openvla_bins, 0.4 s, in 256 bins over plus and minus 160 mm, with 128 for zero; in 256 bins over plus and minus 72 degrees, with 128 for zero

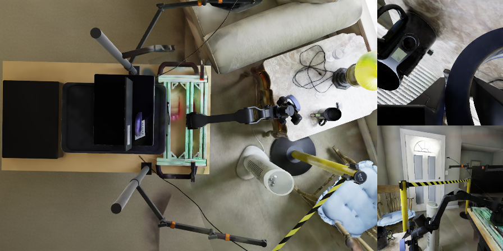R 644 -97 1921, 85 -12 51, -42 -73 54, 17. Camera 1998, 2 2 -100

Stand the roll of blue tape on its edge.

128 128 132 128 128 128 0
